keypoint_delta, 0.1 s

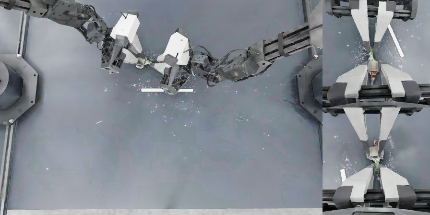R -17 789 308, -80 52 30, 35 0 94, 5. L -62 778 318, 66 71 -25, -32 -4 -95, 17. Camera 815, 0 97 23, 100 0 0

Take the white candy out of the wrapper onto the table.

R500503501505504504502504494 L489498530511498522502496510
